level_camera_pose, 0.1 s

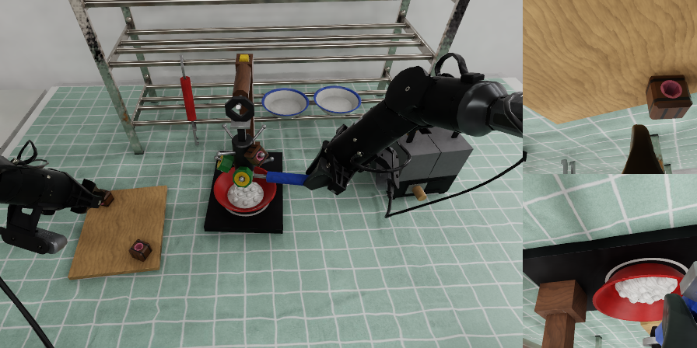R 88 420 389, -53 84 13, -25 0 -97, 20. L -318 454 384, 13 81 57, -95 -7 31, 41. Camera 528, 0 72 69, 100 1 0
R522605347447584513475500403020 L420614346513581557405493531041

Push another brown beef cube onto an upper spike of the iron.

R522605347447584513475500403000 L420615347516582556405498530042
